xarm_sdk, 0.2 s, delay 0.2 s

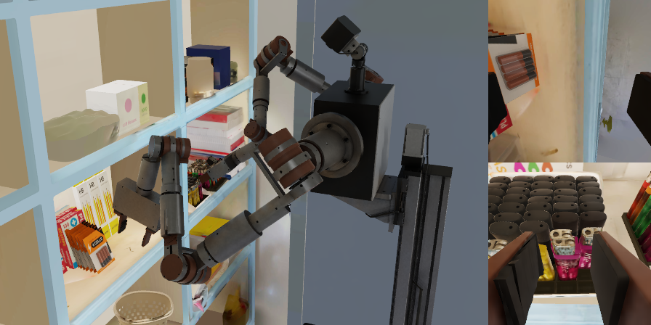R 484 -66 102, 82 1 -58, 1 -100 0, 30. L 459 439 120, 31 -2 -95, -95 3 -31, 72. Camera -332 1594 830, 35 -87 -34, -93 -37 0
right.set_servo_cartesian([484.4, -65.6, 102.4, 179.9, -54.6, 0.9])
right.set_gripper_position(349)
left.set_servo_cartesian([459.2, 439.4, 120.5, -162.2, -0.7, -92.3])
left.set_gripper_position(848)

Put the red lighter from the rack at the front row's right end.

right.set_servo_cartesian([475.3, -110.9, 112.3, 179.8, -54.4, 2.7])
right.set_gripper_position(336)
left.set_servo_cartesian([459.2, 439.5, 120.5, -162.2, -0.7, -92.3])
